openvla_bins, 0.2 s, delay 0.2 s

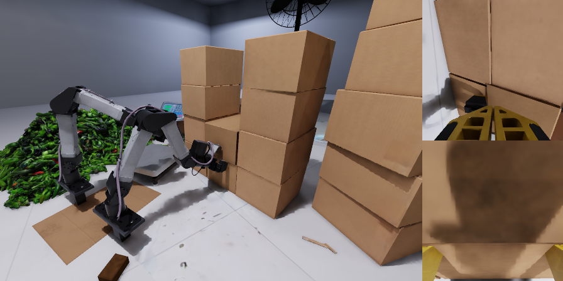R 41 119 960, 66 12 74, 70 26 -67, 93. L -204 -24 947, 62 26 74, 38 -92 1, 0. Camera 615, 0 -93 -36

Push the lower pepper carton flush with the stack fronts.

103 129 106 128 128 129 255 128 128 128 128 128 128 0
